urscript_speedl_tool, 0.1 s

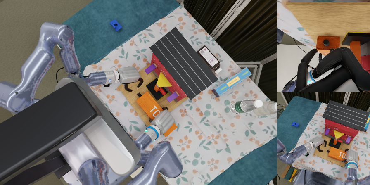R 93 1065 54, -39 80 45, 79 4 62, 76, tips -36 50 130, -36 142 138, -33 84 80, -50 84 71, -68 90 65. L -20 1040 185, 38 57 -73, 85 10 52, 31, tips 47 64 129, 50 118 136, 39 83 80, 54 85 69, 70 91 59. Camera 1108, 0 99 16, 100 0 0

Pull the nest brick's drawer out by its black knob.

speedl(in_tool([0.000, 0.000, 0.000, 0.00, 0.00, 0.00]), a=5) # right
rq_move(178) # right
set_thumb([0.000, 0.000, 0.000]) # right
set_index([0.000, 0.000, 0.000]) # right
set_middle([0.000, 0.000, 0.000]) # right
set_ring([0.000, 0.000, 0.000]) # right
set_little([0.000, 0.000, 0.000]) # right
speedl(in_tool([0.010, 0.019, 0.068, -0.02, 0.02, 0.01]), a=5) # left
rq_move(157) # left
set_thumb([0.000, 0.000, 0.000]) # left
set_index([0.000, 0.000, 0.000]) # left
set_middle([0.000, 0.000, 0.000]) # left
set_ring([0.000, 0.000, 0.000]) # left
set_little([0.000, 0.000, 0.000]) # left
